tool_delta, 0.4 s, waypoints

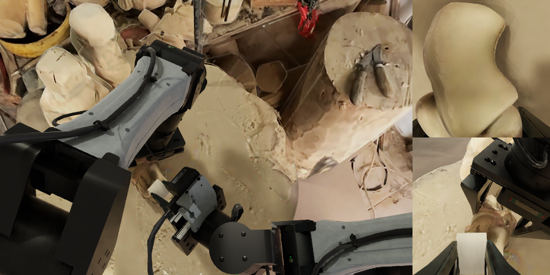R 4 523 140, -73 35 58, 62 -3 79, 24. L -41 582 219, -24 96 -13, 87 27 42, 63. Camera 615, 13 90 42, 99 -14 0

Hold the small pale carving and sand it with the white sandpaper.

R497481498504496498476 L500500500500500500460
